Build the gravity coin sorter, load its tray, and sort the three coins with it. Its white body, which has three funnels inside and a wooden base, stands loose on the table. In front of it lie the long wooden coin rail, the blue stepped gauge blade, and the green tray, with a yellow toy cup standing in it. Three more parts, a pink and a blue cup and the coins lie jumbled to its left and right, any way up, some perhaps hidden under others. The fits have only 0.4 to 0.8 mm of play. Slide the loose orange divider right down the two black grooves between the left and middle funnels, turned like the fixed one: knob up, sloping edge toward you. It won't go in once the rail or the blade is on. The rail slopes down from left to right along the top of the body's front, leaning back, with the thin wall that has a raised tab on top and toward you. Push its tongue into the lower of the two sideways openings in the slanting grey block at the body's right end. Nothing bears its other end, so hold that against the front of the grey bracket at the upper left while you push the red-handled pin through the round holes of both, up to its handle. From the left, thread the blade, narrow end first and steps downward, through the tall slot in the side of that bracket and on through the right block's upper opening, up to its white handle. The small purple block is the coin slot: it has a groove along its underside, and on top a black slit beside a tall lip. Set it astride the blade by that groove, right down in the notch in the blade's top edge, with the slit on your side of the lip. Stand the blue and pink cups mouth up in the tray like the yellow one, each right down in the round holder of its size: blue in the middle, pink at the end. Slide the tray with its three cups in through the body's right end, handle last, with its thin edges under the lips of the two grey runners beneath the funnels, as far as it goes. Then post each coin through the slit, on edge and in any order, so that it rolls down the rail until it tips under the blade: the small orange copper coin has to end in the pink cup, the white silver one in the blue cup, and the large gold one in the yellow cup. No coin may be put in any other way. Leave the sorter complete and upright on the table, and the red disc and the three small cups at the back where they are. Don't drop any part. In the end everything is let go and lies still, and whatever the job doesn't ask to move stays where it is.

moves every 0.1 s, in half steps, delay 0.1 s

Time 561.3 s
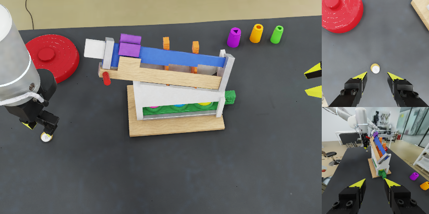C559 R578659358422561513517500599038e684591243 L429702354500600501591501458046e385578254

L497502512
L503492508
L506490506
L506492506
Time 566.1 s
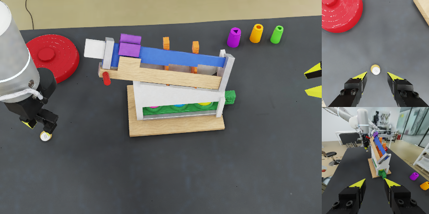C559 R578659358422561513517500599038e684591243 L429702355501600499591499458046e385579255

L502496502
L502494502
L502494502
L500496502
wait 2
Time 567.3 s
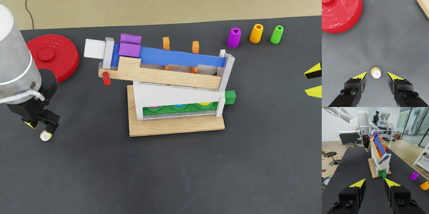C559 R578659358422561513517500599038e684591243 L429706357501600500591499458046e386581257

L496530496
L496526496
L496522496
L498518496
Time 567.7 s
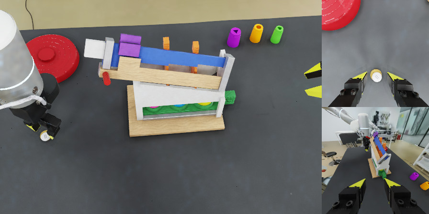C559 R578659358422561513517500599038e684591243 L429710357501600500590499457046e386582259

L498518498
L498518498
L496520498
L496516498
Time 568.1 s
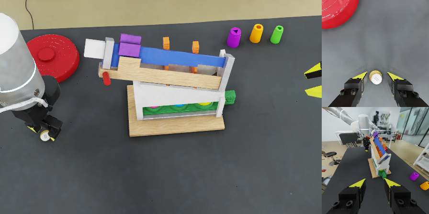C559 R578659358422561513517500599038e684591243 L429712357501600500590499457046e386583260

L496512496500500500465
L496508498500500500465
L496506496498500500478
L496506496498500500489
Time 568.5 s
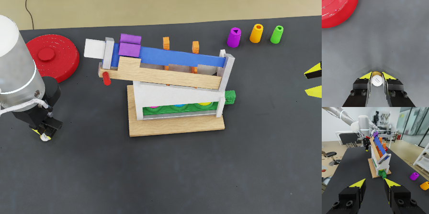C559 R578659358422561513517500599038e684591243 L429713357501600501590499457023e385584260

L498506496500500500489
L498506496500500500489
L498506496
L498506494
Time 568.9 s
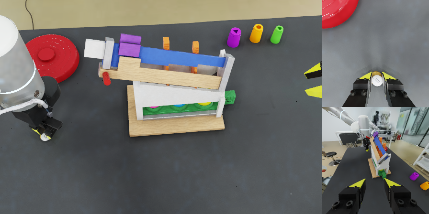C559 R578659358422561513517500599038e684591243 L429713357501600501590499457023e385584260

L498504496
L498504496
L498506496
L498506496
L498504496
L498504496
L498506496
L498506496
L498504496
L498504496
L498506496
L498484496
L500460496
L512420505506498500490
L527386516514496501490
L541366519522498499490
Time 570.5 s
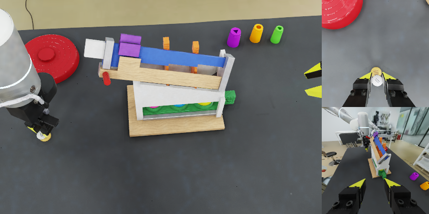C559 R578659358422561513517500599038e684591243 L428705356500600501591500459023e385580256

L549362521526498500490
L553362519528496502490
L559364520528496502490
L567366520532496500490
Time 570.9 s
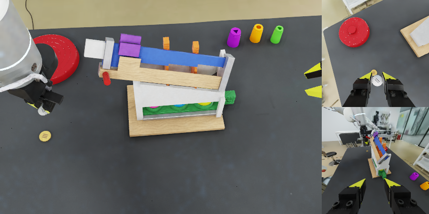C559 R578659358422561513517500599038e684591243 L436680360499599517593507464023e387571246

L569370523536496502490
L577378521540496503490
L585380524544494503490
L593388524546494503490
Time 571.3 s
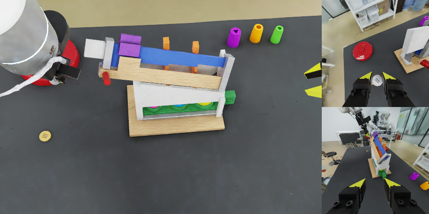C559 R578659358422561513517500599038e684591243 L448657365495591541595517474023e390565238

L598390526548494503490
L599402524550492505490
L600406527550492505490
L604442527546494507490
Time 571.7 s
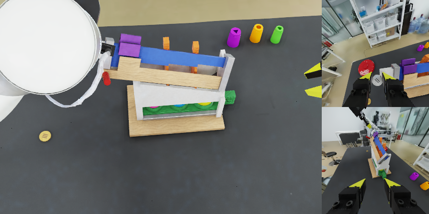C559 R578659358422561513517500599038e684591243 L464637371488571569596525491023e398560235

L606476529544496507490
L603520525538496506490
L597544520532496506490
L565548514518500507490
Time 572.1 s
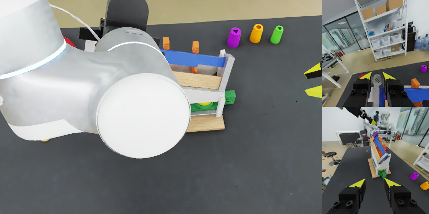C559 R578659358422561513517500599038e684591243 L480633376482549585596526505023e413556239

L541542511508502507490
L507530512
L497528510
L498516504
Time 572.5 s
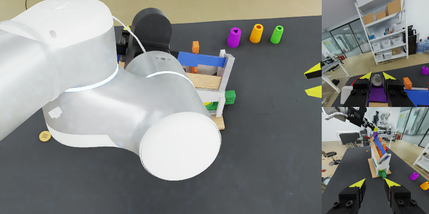C559 R578659358422561513517500599038e684591243 L488642379480541589595529509023e425556245

L498506502
hold
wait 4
L500502504
L497506508
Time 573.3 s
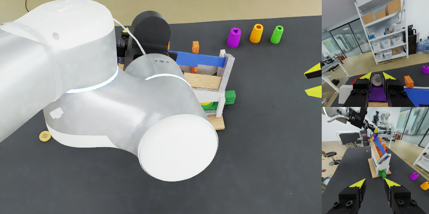C559 R578659358422561513517500599038e684591243 L487643379480541589595529509023e425557245

L496506506
L494508504
L496508500
L496512498
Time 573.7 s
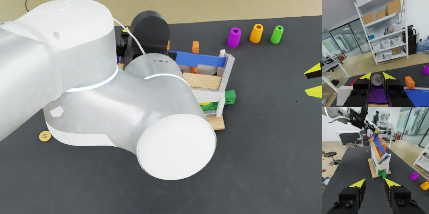C559 R578659358422561513517500599038e684591243 L487644380480540589595529509023e426557246

L496512496
L496514494
L496512494
L496510496
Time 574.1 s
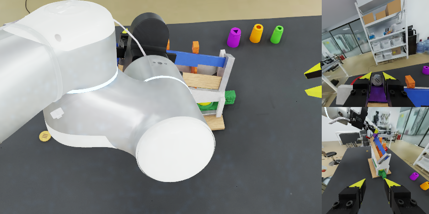C559 R578659358422561513517500599038e684591243 L487644380480540589595528509023e426557246

L496508498
L496506498
L496506498
L496506498
L496506498
L496504500
L496504500
L496504500
L496502500
L496502500
L496504500
L496504500
L496502500
L496502500
L496504500
L496504500500500502514
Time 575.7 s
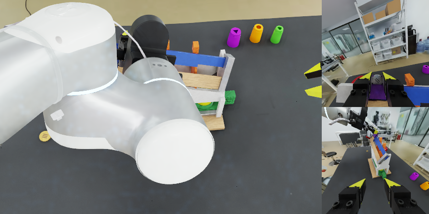C559 R578659358422561513517500599038e684591243 L487645379480540589595529509023e426557246

L498502500500500502509
L498502500500500500505
hold
hold
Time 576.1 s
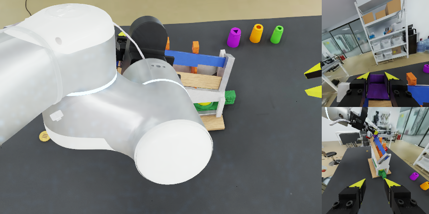C559 R578659358422561513517500599038e684591243 L486646379479540589595529509032e426557246

hold
hold
hold
hold
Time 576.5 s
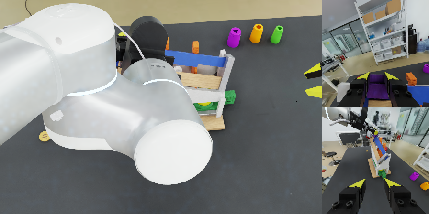C559 R578659358422561513517500599038e684591243 L486646379479540589595529509032e426557246

hold
hold
hold
hold
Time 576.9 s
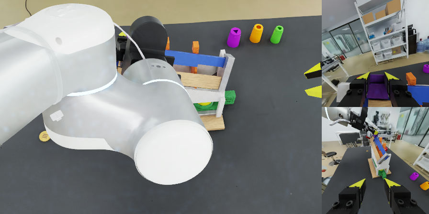C559 R578659358422561513517500599038e684591243 L486646379480540589595529509032e426557246

hold
hold
L505484482
L510470463
L504468446494504500500
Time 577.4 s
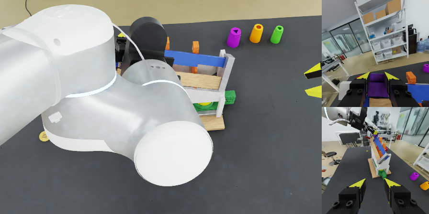C559 R578659358422561513517500599038e684591243 L486645377479541589595529509032e424557245

L492476439488508501500
L450502433472512500520
L421524425458518501520
L387540426450516501512
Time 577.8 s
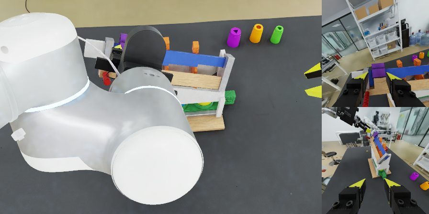C559 R578659358422561513517500599038e684591243 L484643364487554583594533494045e413555236

L377552424446516500500
L382566438448516499500
L391576453452514499500
L401594476454512499500
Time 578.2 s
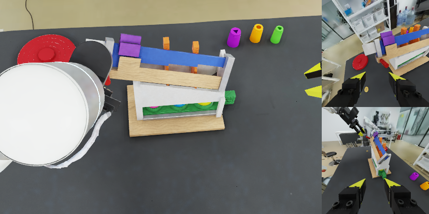C559 R578659358422561513517500599038e684591243 L464654351496580559590528467052e392560228

L410604492458512501500
L413616512460512501500
L418622525460512501500
L418626531462510504500
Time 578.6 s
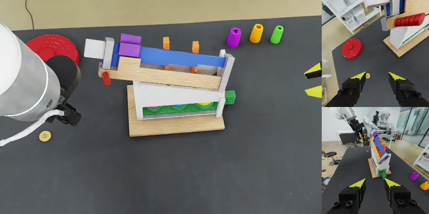C559 R578659358422561513517500599038e684591243 L447673350501594533584517449052e386566234

L422624533462512504500
L434606532468510502500
L442592532474508502500
L458568523480506503500
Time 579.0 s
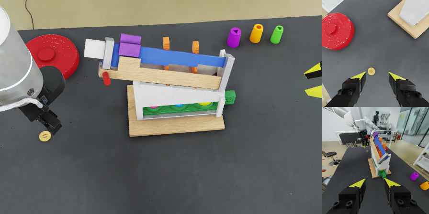C559 R578659358422561513517500599038e684591243 L433696354501600509578505438052e386574249

L471550520486504501500
L487524515492502499500
L495508510
L502500504
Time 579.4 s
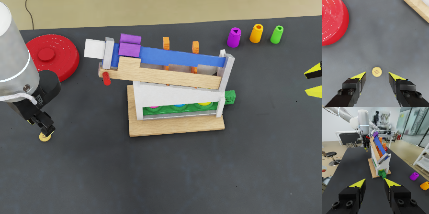C559 R578659358422561513517500599038e684591243 L428704357500600500577499436052e387579257

hold
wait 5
L500516500
L500530500
L498536496
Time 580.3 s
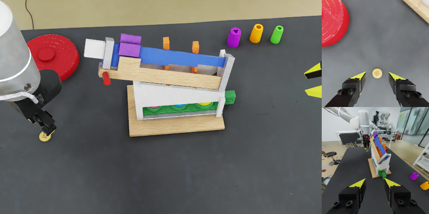C559 R578659358422561513517500599038e684591243 L428705357501600500577499436052e387580257

L496526496
L496522496
L496520496
L496522496
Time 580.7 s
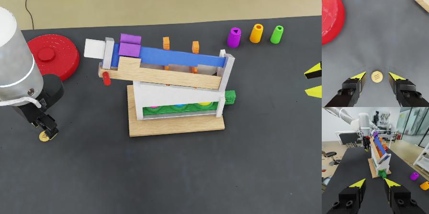C559 R578659358422561513517500599038e684591243 L428709357501600500577499436052e387582260

L496520496
L496518496
L496512496
L496512496
